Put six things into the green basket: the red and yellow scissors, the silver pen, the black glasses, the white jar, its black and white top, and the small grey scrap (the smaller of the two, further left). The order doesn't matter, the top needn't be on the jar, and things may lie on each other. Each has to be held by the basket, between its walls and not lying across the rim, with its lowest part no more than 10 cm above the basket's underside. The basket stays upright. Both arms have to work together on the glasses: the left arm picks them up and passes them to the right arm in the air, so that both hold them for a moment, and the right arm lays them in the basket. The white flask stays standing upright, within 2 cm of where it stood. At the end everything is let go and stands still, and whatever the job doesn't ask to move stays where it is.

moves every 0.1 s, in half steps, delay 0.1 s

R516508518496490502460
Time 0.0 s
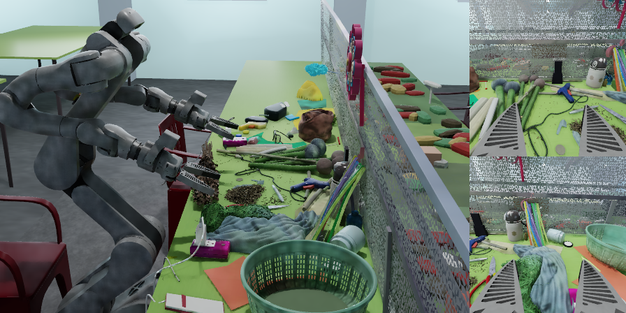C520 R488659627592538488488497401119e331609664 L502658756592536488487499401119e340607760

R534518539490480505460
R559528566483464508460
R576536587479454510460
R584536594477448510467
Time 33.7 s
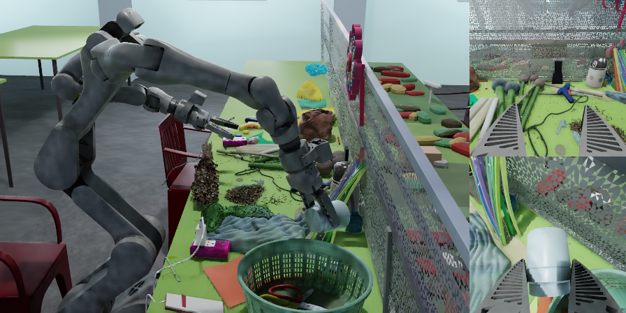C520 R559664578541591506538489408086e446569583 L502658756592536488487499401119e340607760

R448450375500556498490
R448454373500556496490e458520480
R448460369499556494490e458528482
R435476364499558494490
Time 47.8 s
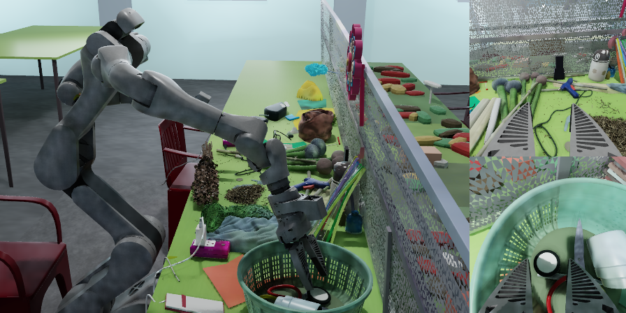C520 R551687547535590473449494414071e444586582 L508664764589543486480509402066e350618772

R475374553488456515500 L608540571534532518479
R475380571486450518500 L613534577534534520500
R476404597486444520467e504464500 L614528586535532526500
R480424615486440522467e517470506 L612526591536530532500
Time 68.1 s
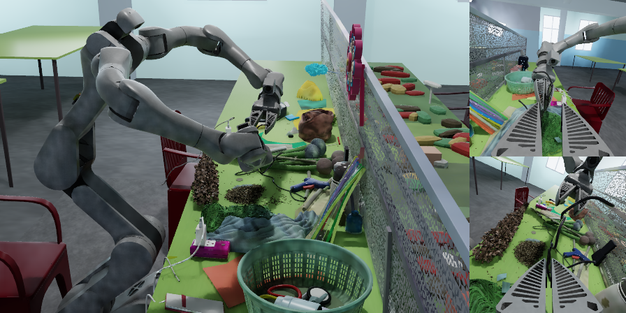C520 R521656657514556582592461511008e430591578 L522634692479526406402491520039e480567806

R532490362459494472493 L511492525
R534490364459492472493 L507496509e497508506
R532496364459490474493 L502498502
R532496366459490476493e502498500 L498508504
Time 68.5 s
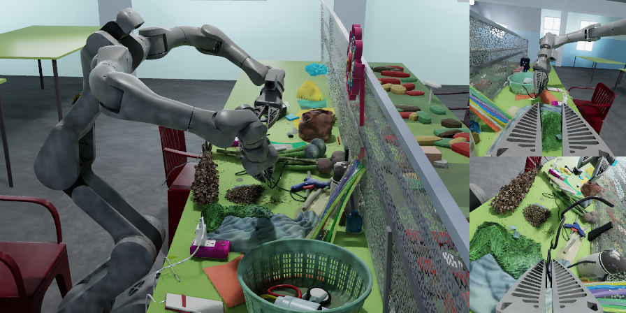C520 R527657625523577560581451532008e427588577 L523632694480525405402492519039e478567807

R532498366459490478493e508500501 L498508504
R518516369460490482493 L498504502
R522512367460488482493
R530500370460486482493
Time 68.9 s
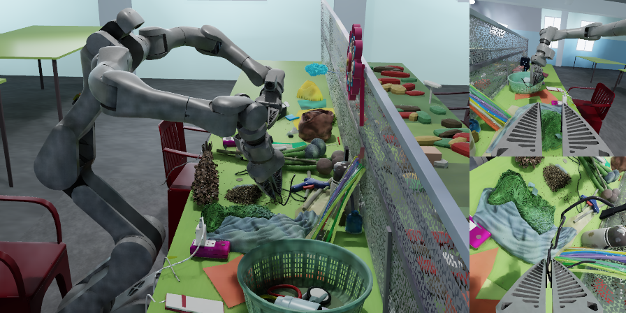C520 R531660601529587539573453550008e429587577 L523632695479525405402491519039e478567808

R531498372458486482493
R531498376460486484493
R531502374460486486493
R531506376458486486493
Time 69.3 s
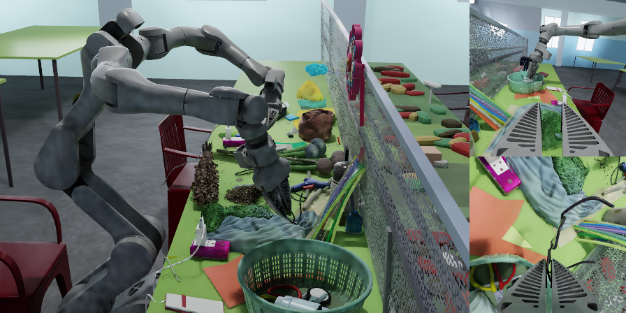C520 R537662572536592514563465569008e432586577 L523632695479525406402491519039e478567808

R532514380457484489493
R530524380457484491493e513520507
R530540388459486492493e511530507
R517574396460488498493
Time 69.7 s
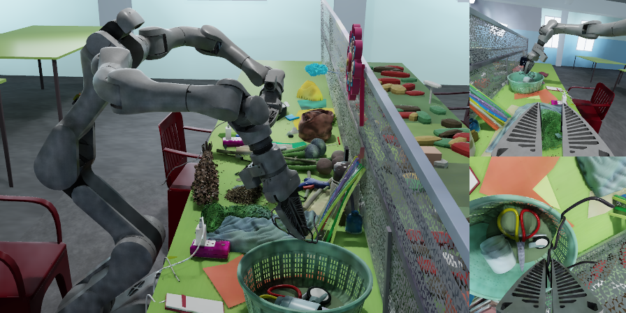C520 R544665546543590488553486584008e435588578 L523633695479525406402491519039e478567808

R524584421466490498493
R529588451474492497493
R518578478486494499493
R511558493494498501493
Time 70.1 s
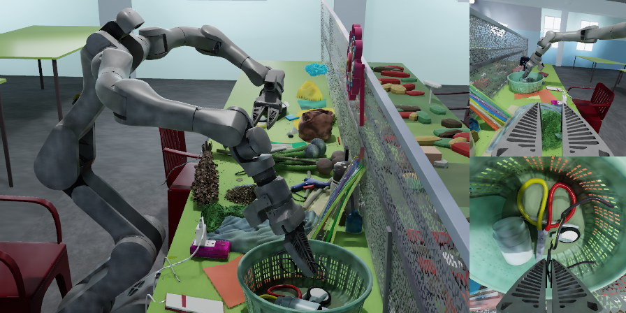C520 R548681533545585473548502588008e435594580 L523632695479525406402491519039e478567808

R508542497
R506540497
R504524498500500500523
R500508500500500500523
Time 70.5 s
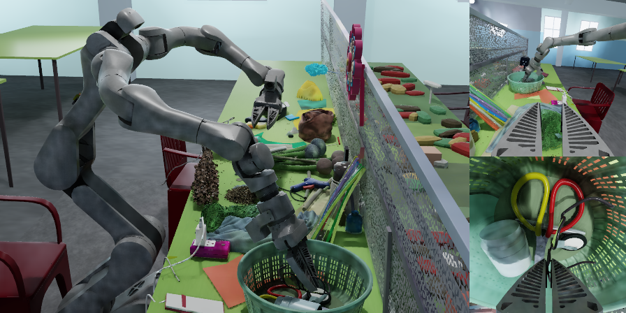C520 R549688533545585473548503588010e437597581 L523632695479525406402491519039e478567808

R500500500500500500519
hold
hold
hold
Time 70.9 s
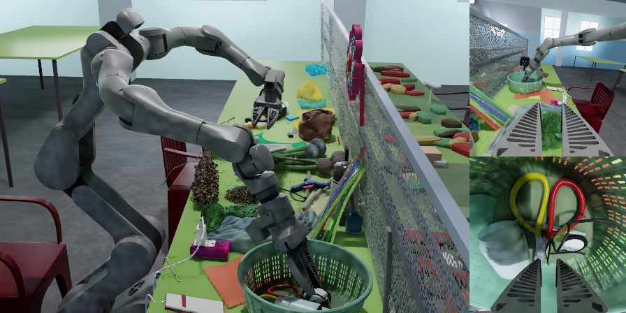C520 R549688533545585473548503588029e437597581 L523632695479525406402491519039e478567808

hold
R491482507
R481462512
R470428521502500498540
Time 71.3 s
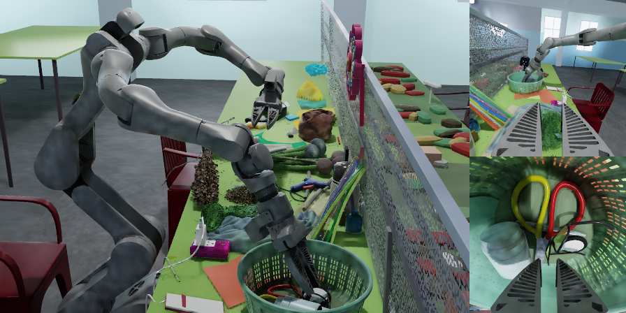C520 R547686534545585472548504588029e434595580 L523632695479525406402491519039e478567808

R464406524502500498540
R464388520500500498525
R466380520500500500506
R474386519
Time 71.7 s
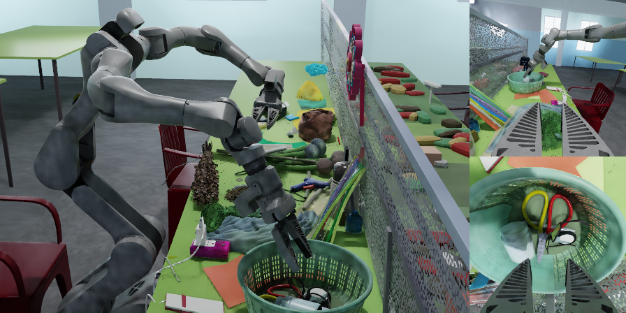C520 R540666539545585473548503588069e426589576 L523632695479525406402491519039e478567808

R480394516
R487420511
R491442509
R497468506
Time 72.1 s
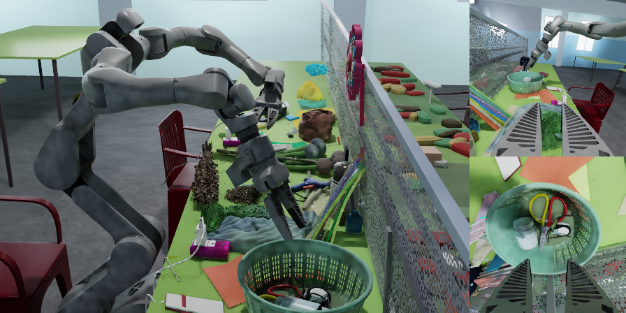C520 R537651541545585473548503588069e424585575 L523632695479525406402491519039e478567808

R500486504
R500494504
R500494502
R500494502
R500496504
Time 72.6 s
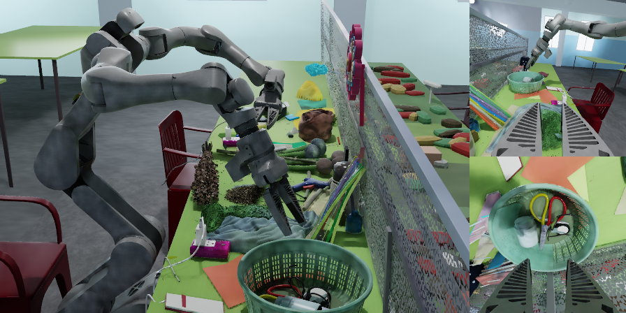C520 R537649541545585473548503588069e424584575 L523632695479525406402491519039e478567808

hold
hold
hold
hold
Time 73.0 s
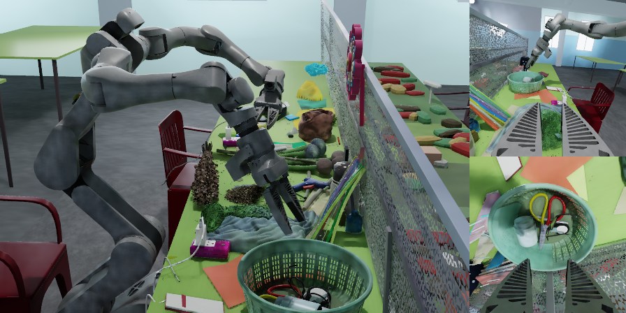C520 R537649541545585473548503588069e424584575 L523632695479525406402491519039e478567808

hold
hold
hold
hold
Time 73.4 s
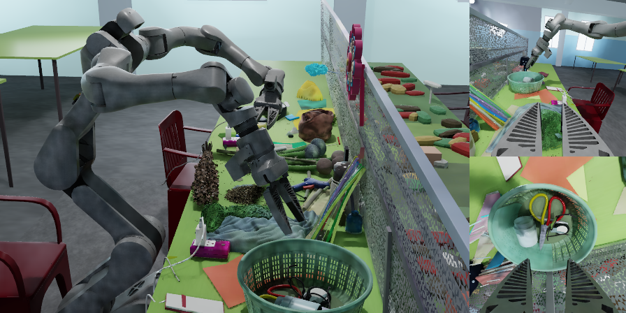C520 R537649541545585473548503588069e423584575 L523632695479525406402491519039e478567808

hold
hold
hold
hold
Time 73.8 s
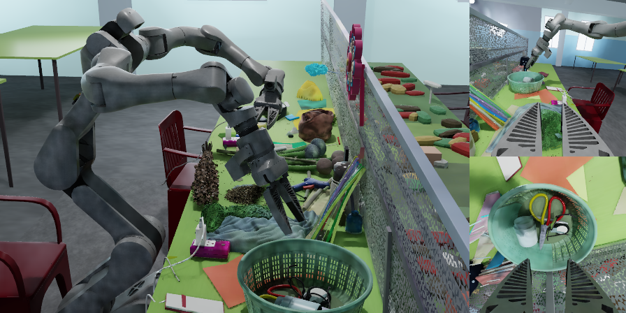C520 R537649541545585473548503588069e423584575 L523632695479525406402491519039e478567808

hold
hold
hold
hold
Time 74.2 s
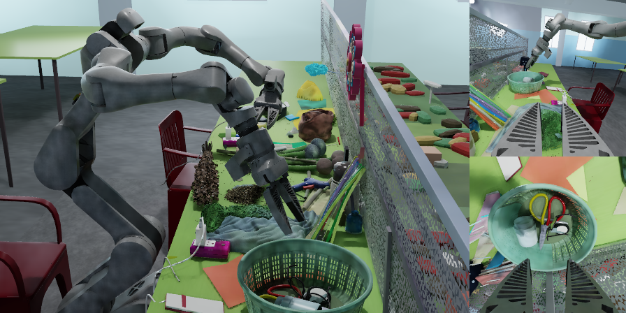C520 R537649541545585473548503588069e423584575 L523632695479525406402491519039e478567808

done
